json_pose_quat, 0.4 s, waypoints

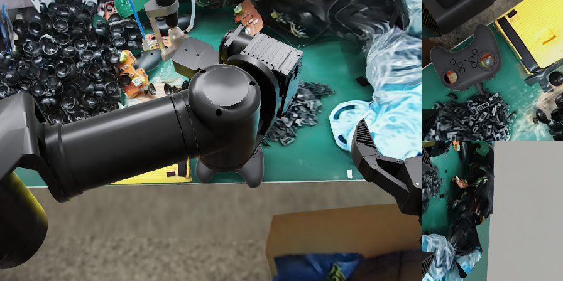R 474 -216 205, 95 17 -25, 17 -98 -1, 94. L 498 -34 59, 1 -1 -100, 85 -52 1, 90. Camera 180 1 710, 44 5 -90, 2 -100 -4
{"right": {"position": [0.474, -0.216, 0.205], "rotation": [0.056, -0.788, -0.067, -0.609], "gripper": 0.094}, "left": {"position": [0.498, -0.034, 0.059], "rotation": [0.005, 0.872, 0.489, 0.001], "gripper": 0.090}}

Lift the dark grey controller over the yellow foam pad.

{"left": {"position": [0.493, -0.035, -0.009], "rotation": [0.002, 0.873, 0.488, -0.001]}}
